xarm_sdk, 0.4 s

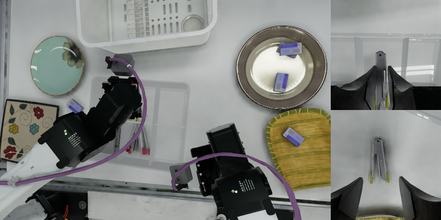R 178 -210 66, -7 37 -93, 97 25 2, 58. L 345 14 99, 57 -3 -82, -8 -100 -2, 17. Camera 298 -197 707, 2 20 -98, 1 -98 -20
right.set_servo_cartesian([178.1, -210.0, 66.4, 178.8, -21.9, 104.7])
right.set_gripper_position(521)
left.set_servo_cartesian([345.4, 14.1, 98.5, -178.8, -34.7, -5.5])
left.set_gripper_position(149)

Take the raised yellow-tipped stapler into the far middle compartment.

right.set_servo_cartesian([174.7, -210.9, 63.2, 180.1, -22.0, 104.0])
right.set_gripper_position(525)
left.set_gripper_position(7)
